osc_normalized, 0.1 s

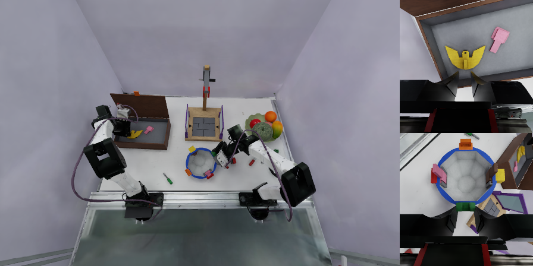R 219 -80 124, -10 73 -67, 67 55 50, 44. L 365 449 100, 47 -13 -87, -23 -97 2, 33. Camera -132 25 973, 50 -2 -87, -1 -100 2

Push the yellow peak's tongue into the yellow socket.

[0.000, 0.000, 0.000, 0.000, 0.000, 0.000, 1.00, 0.007, 0.000, -0.020, 0.000, 0.000, 0.000, 0.28]
